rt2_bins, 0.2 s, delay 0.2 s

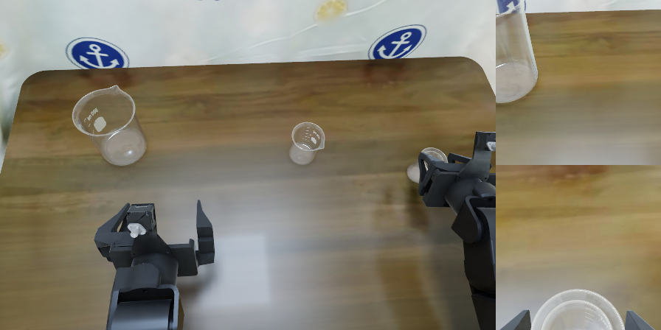R 522 -236 75, 86 -7 -50, -8 -100 0, 49. L 441 228 117, 92 -1 -39, -1 -100 0, 99. Camera 279 135 610, 42 -7 -91, -7 -100 4

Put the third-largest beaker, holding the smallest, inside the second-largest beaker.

0 128 130 139 128 127 129 152 128 128 128 128 128 128 2
